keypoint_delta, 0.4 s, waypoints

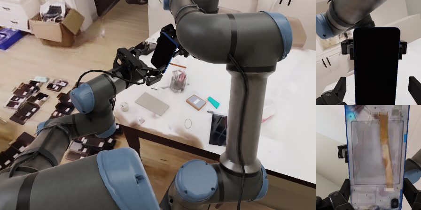R 27 433 604, -66 -9 -75, 70 31 -65, 75. L -9 460 581, 67 11 74, 69 30 -66, 87. Camera 818, 0 78 62, 100 1 0

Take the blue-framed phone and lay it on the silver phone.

R496499499529511476471485528 L502500502503501497497499503
